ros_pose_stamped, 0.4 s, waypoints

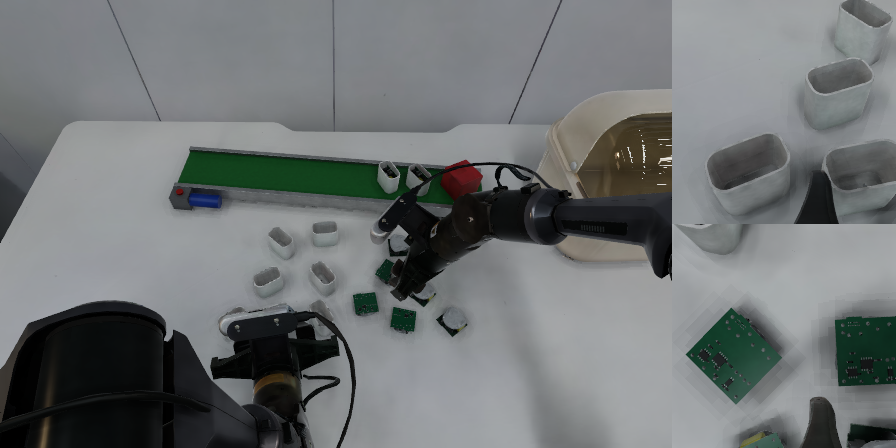R 335 -83 58, 19 29 -94, 79 -61 -3, 52. L 234 121 74, 83 15 -54, 18 -98 0, 55. Camera -13 33 677, 58 0 -82, -1 -100 0
right_pose: {position: {x: 0.3348, y: -0.0833, z: 0.0582}, orientation: {x: -0.884, y: -0.434, z: -0.150, w: 0.089}}
right_gripper: {position: 0.0517}
left_pose: {position: {x: 0.2343, y: 0.1208, z: 0.0740}, orientation: {x: -0.873, y: -0.081, z: -0.479, w: 0.044}}
left_gripper: {position: 0.0546}

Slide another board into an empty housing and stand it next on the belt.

right_pose: {position: {x: 0.3356, y: -0.0814, z: 0.0592}, orientation: {x: -0.881, y: -0.437, z: -0.157, w: 0.089}}
right_gripper: {position: 0.0532}
left_pose: {position: {x: 0.2368, y: 0.1229, z: 0.0648}, orientation: {x: -0.875, y: -0.069, z: -0.477, w: 0.049}}
left_gripper: {position: 0.0538}
